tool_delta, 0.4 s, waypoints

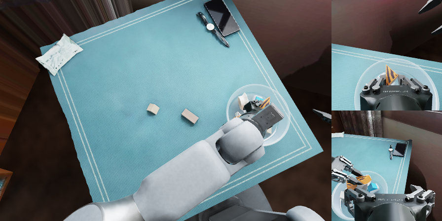R 456 580 173, -54 58 61, 77 4 64, 102. L 327 665 173, 57 68 46, 62 1 -78, 28. Camera 764, 0 97 23, 100 -1 0

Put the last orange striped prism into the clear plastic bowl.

L475557555500502498489
